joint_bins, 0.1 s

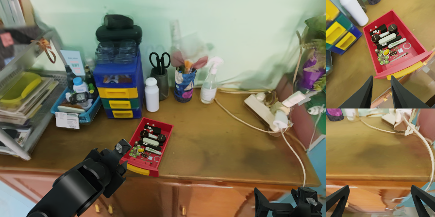R joints 3 5 -2 -113 -6 -1 43, 437 -240 14, 92 -2 -39, -2 -100 0, 99. L joints 23 -23 -11 108 21 -27 -69, 492 187 86, 74 -26 -62, -57 -73 -37, 28. Camera 240 63 550, 69 2 -72, 2 -100 -1

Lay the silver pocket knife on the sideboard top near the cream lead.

128 128 128 128 128 128 128 253 144 126 117 114 137 111 123 73
